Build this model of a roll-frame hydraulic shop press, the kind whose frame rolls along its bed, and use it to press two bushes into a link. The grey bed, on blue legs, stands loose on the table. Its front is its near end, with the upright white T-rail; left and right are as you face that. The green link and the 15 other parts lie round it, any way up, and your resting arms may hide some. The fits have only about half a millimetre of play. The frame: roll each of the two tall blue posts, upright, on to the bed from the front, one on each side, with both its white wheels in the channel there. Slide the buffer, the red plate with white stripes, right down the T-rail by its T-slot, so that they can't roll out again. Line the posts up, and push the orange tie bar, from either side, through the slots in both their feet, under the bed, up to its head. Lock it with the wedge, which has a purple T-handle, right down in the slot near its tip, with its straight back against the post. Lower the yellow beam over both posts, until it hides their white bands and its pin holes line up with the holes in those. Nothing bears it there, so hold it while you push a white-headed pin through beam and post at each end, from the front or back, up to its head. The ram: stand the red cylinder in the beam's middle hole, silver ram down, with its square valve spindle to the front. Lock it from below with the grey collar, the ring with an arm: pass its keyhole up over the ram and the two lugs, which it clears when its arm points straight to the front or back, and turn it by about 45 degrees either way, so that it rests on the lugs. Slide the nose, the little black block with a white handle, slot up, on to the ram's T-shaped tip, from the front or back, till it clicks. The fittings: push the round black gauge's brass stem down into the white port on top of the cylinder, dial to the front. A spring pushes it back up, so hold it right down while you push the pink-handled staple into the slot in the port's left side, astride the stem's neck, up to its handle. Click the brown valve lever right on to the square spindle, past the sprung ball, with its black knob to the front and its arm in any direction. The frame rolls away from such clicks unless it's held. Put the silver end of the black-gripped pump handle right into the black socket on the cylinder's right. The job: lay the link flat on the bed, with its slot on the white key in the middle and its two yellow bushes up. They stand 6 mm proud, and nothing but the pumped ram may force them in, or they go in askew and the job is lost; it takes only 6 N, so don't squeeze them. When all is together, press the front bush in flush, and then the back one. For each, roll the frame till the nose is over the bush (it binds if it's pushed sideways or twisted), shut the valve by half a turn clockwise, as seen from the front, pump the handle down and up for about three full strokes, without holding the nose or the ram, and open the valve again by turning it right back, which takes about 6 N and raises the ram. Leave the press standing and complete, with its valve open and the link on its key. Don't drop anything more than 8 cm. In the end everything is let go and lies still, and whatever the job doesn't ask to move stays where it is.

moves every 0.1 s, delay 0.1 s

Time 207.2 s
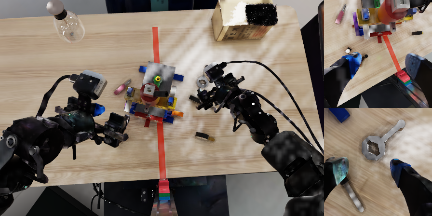C577 R539679313474581553584492553054e571609242 L477625279541584536588474460060e418599226

R497507510501499501500
R497506509
R499504506
R498503506
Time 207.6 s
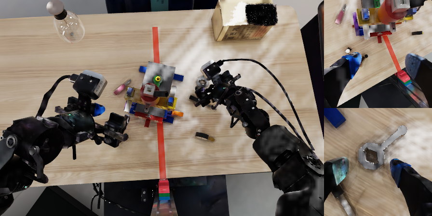C577 R538682316473580553584492554054e566610245 L477625279541584536588474460060e418599226

R498503506
R498504506
R497504506
R498502504
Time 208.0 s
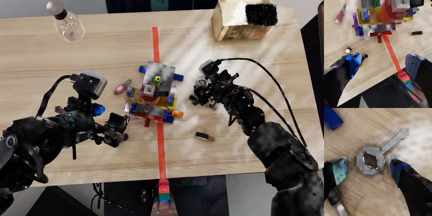C577 R537684318473580554584492554054e563611247 L477625279541584536588474460060e418599226

R499500503
R500499502
R500498502501500500460
R499498502501500500460
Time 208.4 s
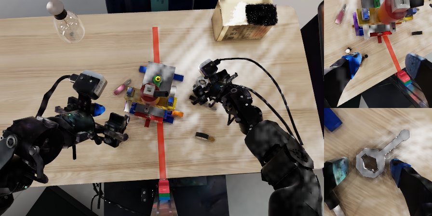C577 R537685318473580554584492554048e561611248 L477625279541584536588474460060e418599226

R500499501500500500460
R501499501500500500463
R500499501500500500463
R500499501500500500463
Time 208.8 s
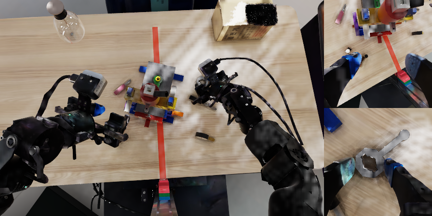C577 R537685319473580554584492554038e562611248 L477625279541584536588474460060e418599226

hold
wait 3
R501487496502498499490 L505504497502507503465
R502473492503495498490 L509507494504513506465
R505474484506489497490 L512509491504517507478
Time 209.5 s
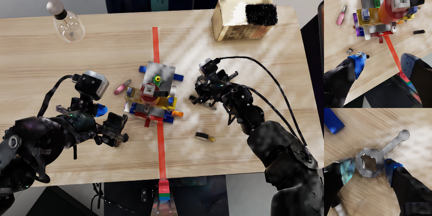C577 R536681318473579554582490556038e565610247 L477626279540584536586478455039e418599226

R508482478507485496490 L512508493505517507495
R509488474507484495490 L512508493505517506500
R507489474507483496490 L513507493504517506500
R505490475507483497490 L512508493504517507500e503496513
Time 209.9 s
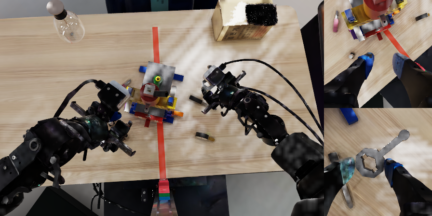C577 R539673312466575557569479569038e576605240 L482630276540586531575489435026e420600229

R505490475507483497490 L513508494505517507500e503495514
R504491476507482497490 L511507495506517507500
R503491476506482498490 L511507495506517506500
R503492478506483498490 L512508494505517507500
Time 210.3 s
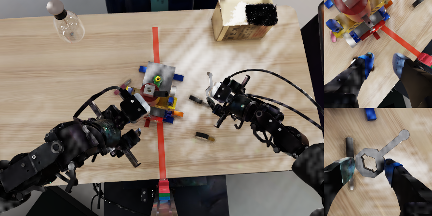C577 R540668303454569555549468581038e583600235 L487633273538588527558501418026e421600234

R502492479506483498490 L511509493504517507500
R500493479506482498490 L513508493505517506500e507496515
R499493480505482499490 L511508494505517507500e507494516
R498493481505482499490e504496492 L511507495506517507500
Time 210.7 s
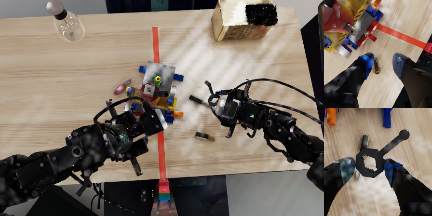C577 R541665295442566548526460588038e587596232 L491637270535591523536510407026e424601238

R498492483506482499490e503498493 L512507496506517507500
R497492485506483500490 L512509493504517507500
R496494484505483500490 L512508494505517507500
R494494486505483499490 L512508494505517507500
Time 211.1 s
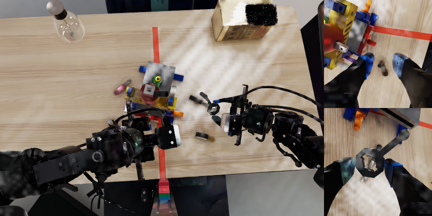C577 R539662288430562536502452588038e588595231 L496640268531592522512520403026e428601243

R494494487505482498490 L512509493505517507500
R492494488505482499490 L508505496503510504500
R491495489505482499490 L503501498501504501500
R489496490505482498490
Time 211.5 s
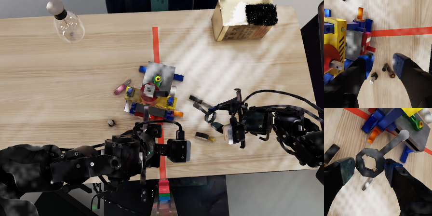C577 R536660281424562520479447582038e588594232 L500643266528594521493524403026e432603246

R486496491505482498490e496506503
R483495492505481498490e495508504 L499500502
R481496492504482499490 L499500502
R478497491504482498490 Le502504498
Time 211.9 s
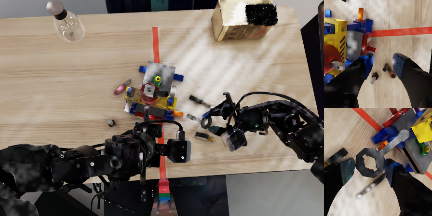C577 R532660277424565504456444570038e587595234 L500643266528593522493525403026e432603246

R476496493505482497490 Le502505497
R475497493504482496490
R476498495504484496490
R480498497503488497490e491509508
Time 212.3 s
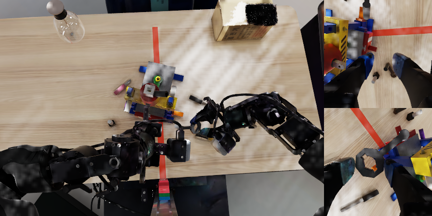C577 R524660274428569490438443554038e584596239 L499642266528593522492525404026e432603246

R484498497502491498490e492509505
R485498499502494499490
R487500497501495499490
R489499498501495499490
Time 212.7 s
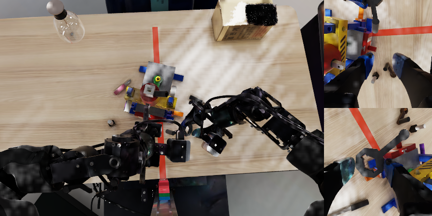C577 R519660272433572484430445545038e581599241 L499643266528594522492525403026e432603245

R491499499501496498490
R491500499501496498490
R491500499502495499490
R493499499501496499490
